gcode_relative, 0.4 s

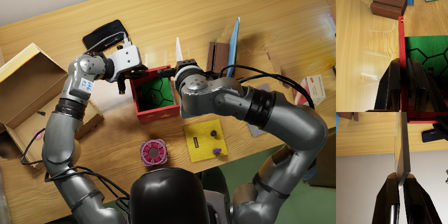R 326 -58 264, 61 1 -80, -3 100 0, 4. L 367 30 135, 5 -77 -64, -100 -6 -1, 7. Camera 97 10 942, 19 -3 -98, -15 -99 0

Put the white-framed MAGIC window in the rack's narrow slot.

T1 G91 G1 X11.7 Y-16.5 Z-10.0 A0.0 B0.1 C-2.4 S0.0
T2 G91 G1 X0.8 Y0.8 Z0.0 A0.0 B0.0 C0.0 S0.0
